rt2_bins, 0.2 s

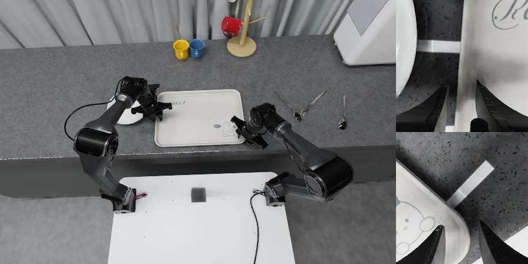R 191 -195 23, 10 7 -99, -73 -68 -12, 30. L 314 163 21, 0 -11 -99, 2 -99 11, 29. Camera -188 -5 840, 46 0 -89, -5 -100 -2

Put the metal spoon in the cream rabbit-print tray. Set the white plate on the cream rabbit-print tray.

0 128 128 128 128 128 128 178 129 128 129 130 126 123 178
